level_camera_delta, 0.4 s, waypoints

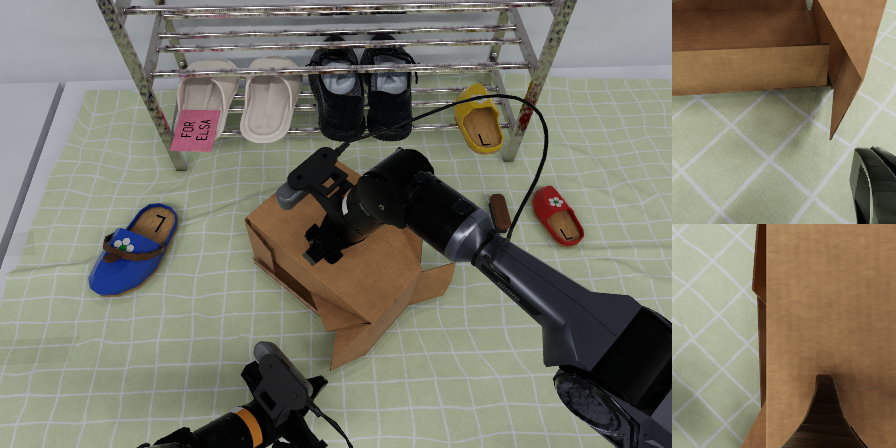R -8 615 377, -30 92 27, 67 0 74, 50. L -26 719 194, 60 59 54, 68 -1 -74, 0. Camera 777, 0 84 54, 100 0 0

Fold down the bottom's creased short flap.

R508527490492500493499 L545504505500509500501
